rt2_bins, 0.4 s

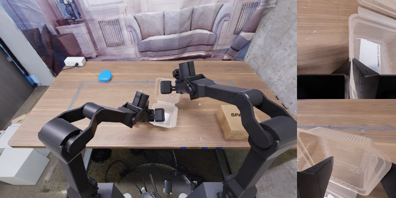R 480 -104 139, 74 19 -64, 15 -98 -12, 60. L 373 18 33, 54 -42 -73, -23 -91 36, 0. Camera -64 31 633, 68 0 -73, -1 -100 -1

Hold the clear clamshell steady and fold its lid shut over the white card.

0 93 138 132 92 130 129 77 128 128 128 128 128 128 255
